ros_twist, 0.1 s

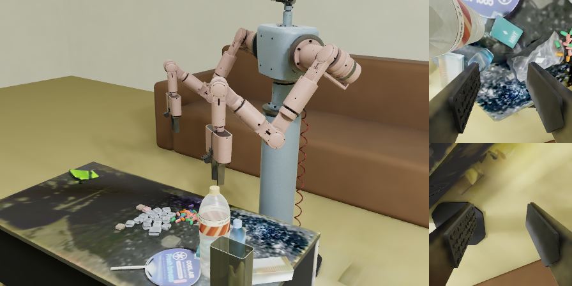R 411 -396 245, -3 3 -100, -2 -100 -3, 50. L 459 383 301, 1 1 -100, 2 -100 -1, 44. Camera 939 1679 943, -32 -88 -34, -94 34 0

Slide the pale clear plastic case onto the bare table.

right_twist: {linear: {x: 0.004, y: 0.029, z: -0.021}, angular: {x: 0.02, y: 0.02, z: -0.05}}
right_gripper: {position: 0.050}
left_twist: {linear: {x: 0.010, y: -0.060, z: -0.011}, angular: {x: -0.03, y: -0.06, z: -0.09}}
left_gripper: {position: 0.044}
